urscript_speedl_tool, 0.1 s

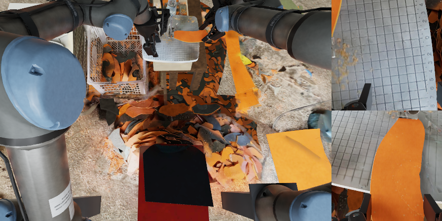R 170 744 632, -59 80 -8, -14 0 99, 57. L -29 733 547, 28 96 -5, -14 -1 -99, 68. Camera 758, 1 94 35, 100 -1 0

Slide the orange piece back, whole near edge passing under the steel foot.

speedl(in_tool([0.020, -0.058, 0.008, 0.00, -0.06, 0.00]), a=5) # right
rq_move(118) # right
speedl(in_tool([-0.007, 0.000, -0.011, 0.01, 0.40, 0.01]), a=5) # left
rq_move(57) # left
